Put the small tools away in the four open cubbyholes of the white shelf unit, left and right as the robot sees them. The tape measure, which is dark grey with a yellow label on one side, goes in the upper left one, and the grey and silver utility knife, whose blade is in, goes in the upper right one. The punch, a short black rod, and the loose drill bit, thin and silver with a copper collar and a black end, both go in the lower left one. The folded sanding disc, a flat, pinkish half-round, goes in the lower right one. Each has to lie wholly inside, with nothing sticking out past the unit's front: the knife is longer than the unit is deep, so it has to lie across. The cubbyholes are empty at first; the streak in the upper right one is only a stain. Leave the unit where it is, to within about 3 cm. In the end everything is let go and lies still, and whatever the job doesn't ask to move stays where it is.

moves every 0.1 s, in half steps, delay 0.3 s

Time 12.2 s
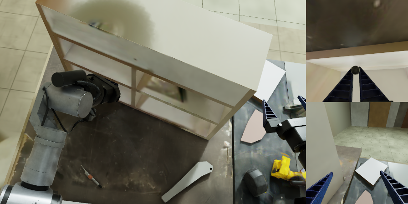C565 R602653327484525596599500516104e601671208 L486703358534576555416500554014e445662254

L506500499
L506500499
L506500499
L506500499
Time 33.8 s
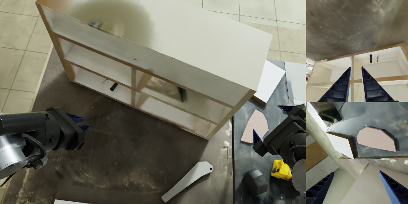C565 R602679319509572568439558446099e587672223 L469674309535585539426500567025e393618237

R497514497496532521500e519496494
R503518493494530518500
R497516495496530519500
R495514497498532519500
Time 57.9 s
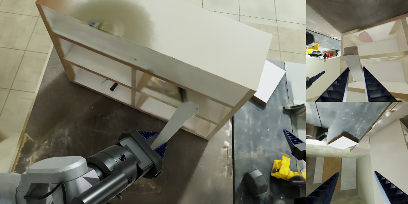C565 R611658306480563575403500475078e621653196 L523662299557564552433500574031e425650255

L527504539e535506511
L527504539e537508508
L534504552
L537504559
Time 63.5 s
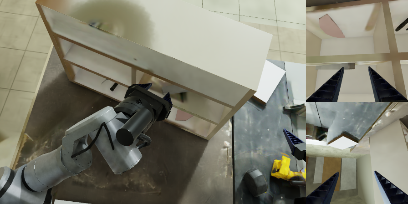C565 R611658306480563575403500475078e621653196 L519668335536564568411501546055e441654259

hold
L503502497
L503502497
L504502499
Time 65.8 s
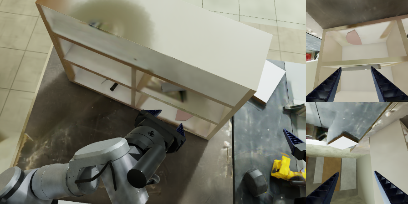C565 R611658306480563575403500475078e621653196 L531668311541570558419499558068e446656259

L560516465497516503506
L561516462497516503500
L561516462497518503506
L562516464496518501506e526484509
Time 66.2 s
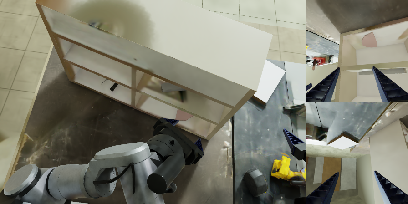C565 R611658306480563575403500475078e621653196 L543671303546573551426500568076e453655260

L560516465496516501500e525482511
L558516465496516501507
L561516462496518501507
L560516465496518501500
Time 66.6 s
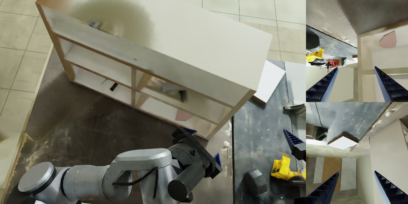C565 R611658306480563575403500475078e621653196 L556675295551574543435501576082e460654261

L560516465498518498506
L560518465498516498506e526482507
L557518463498516500500e526474509
L556514465500518500507
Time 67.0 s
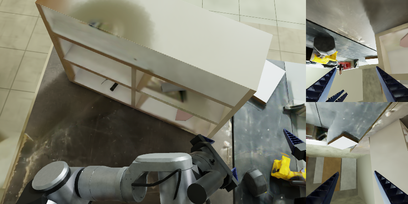C565 R611658306480563575403500475078e621653196 L569678288557575534446503584090e467652261

L554514468498516498506
L545514474498512498500
L536512478498510498500e516474509
L520508488e504468518
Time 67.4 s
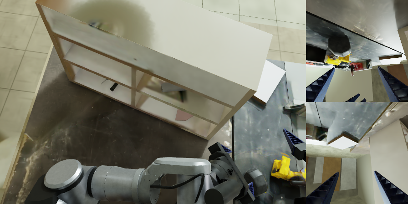C565 R611658306480563575403500475078e621653196 L581681280561575526456505590098e472649261

L514504497502504502505
L517506492502504500505
L518506488500506498500
L514504491e504474511
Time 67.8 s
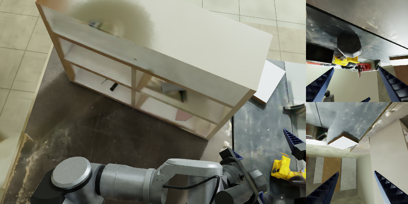C565 R611658306480563575403500475078e621653196 L586682277563575522461506592100e476646262

L511504494498502500500e503468514
L508502498502504502500
L508504498
L511504494500504498500
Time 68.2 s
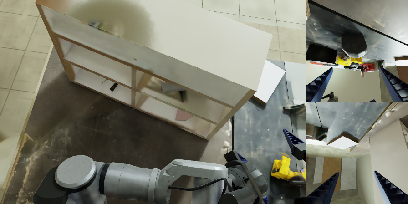C565 R611658306480563575403500475078e621653196 L590683275564574520464506593103e477643263

L510502492e502478508
L503504497e500476510
L499500504
hold
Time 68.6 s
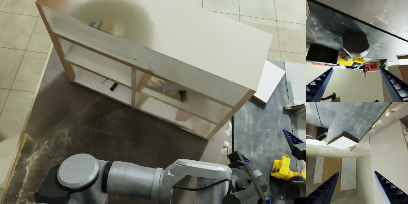C565 R611658306480563575403500475078e621653196 L592684273565574518466507594103e478641263

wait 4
L502504500
L502510500
L504514499
L504514499e503488503
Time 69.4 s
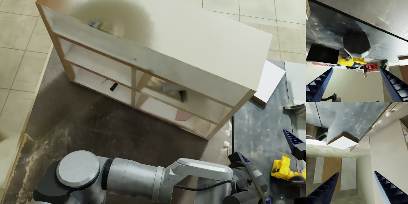C565 R611658306480563575403500475078e621653196 L592684274565574518466506594103e478639264

L504514499e501482506
L501512504
L502514502
L502508500
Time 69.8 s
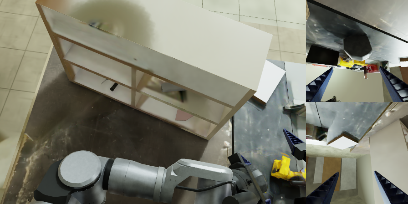C565 R611658306480563575403500475078e621653196 L592686274565574518466507594103e479638264

L502510498
L502512498e503488503
L503514497e503486503
L502512502
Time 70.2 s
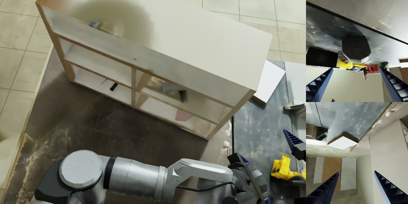C565 R611658306480563575403500475078e621653196 L593688274565574519466506594103e479637265

L502514502
L504514499
L504514499
L504512499
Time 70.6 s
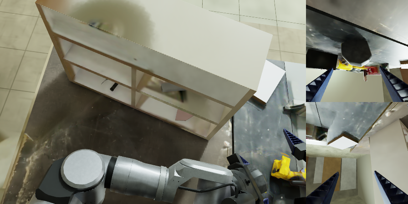C565 R611658306480563575403500475078e621653196 L593690274565574519466506594103e479636265

L503514497e502492502
L502514498e502492502
L502512502
L503512503
